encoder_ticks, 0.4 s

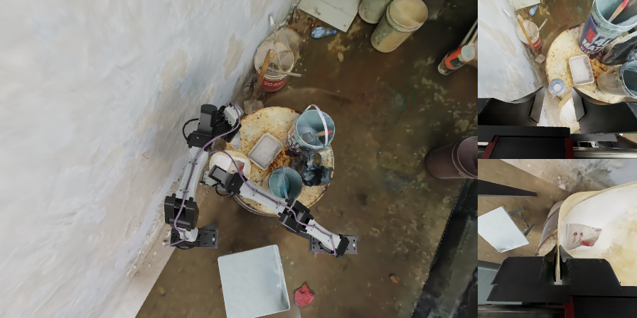R joints 62 148 127 -50 -4 -21, 252 165 88, 8 30 -95, 99 -12 5, 3. L joints -10 109 93 -29 30 25, 478 155 283, 52 -60 -61, -75 -66 2, 60. Camera 137 113 1317, 19 1 -98, 4 -100 0
2754,3737,3488,1478,2004,1810,3,1936,3292,3108,1717,2391,2335,60

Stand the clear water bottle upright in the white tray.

2754,3738,3494,1473,2004,1810,40,1935,3286,3103,1726,2389,2333,60
